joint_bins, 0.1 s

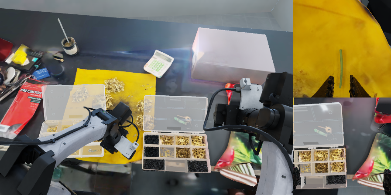R joints -14 77 99 -85 -5 -12, 272 -281 311, 45 -1 -89, -2 -100 0, 94. L joints -29 95 54 -49 8 88, 222 79 35, -7 -12 -99, -88 47 0, 20. Camera 42 -37 800, 49 2 -87, 9 -100 2

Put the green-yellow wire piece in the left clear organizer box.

128 128 128 128 128 128 255 128 129 126 131 128 128 92
